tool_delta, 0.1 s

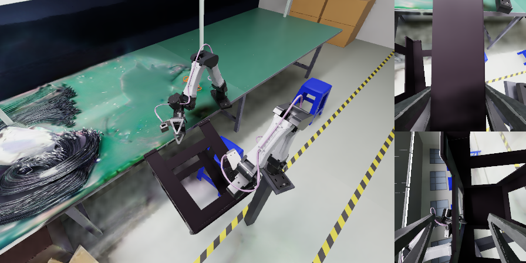R -106 748 666, 2 21 -98, 1 98 21, 90. L 152 802 519, -25 68 69, 87 -15 47, 71. Camera 895, -1 73 69, 100 1 0

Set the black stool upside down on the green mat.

L530492497505520502460
